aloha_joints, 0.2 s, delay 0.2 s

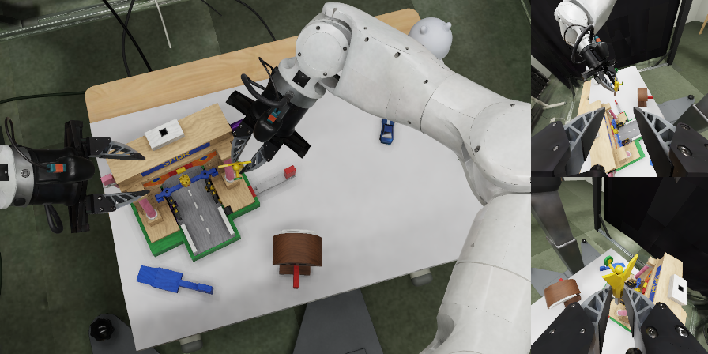R joints -1 -49 -19 -71 42 -30 71, 418 -89 313, -32 61 -72, 74 64 21, 15. L joints 37 -33 -40 -102 -30 15 -69, 397 69 422, -1 -80 -60, -96 18 -22, 44. Camera 83 -37 1230, 31 -8 -95, -26 -96 0
[0.641, -0.576, -0.704, -1.786, -0.527, 0.256, -1.204, 0.55, -0.017, -0.856, -0.326, -1.241, 0.727, -0.518, 1.238, 0.19]

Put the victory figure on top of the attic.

[0.643, -0.622, -0.681, -1.790, -0.508, 0.275, -1.170, 0.56, -0.029, -0.897, -0.290, -1.252, 0.830, -0.472, 1.235, 0.00]
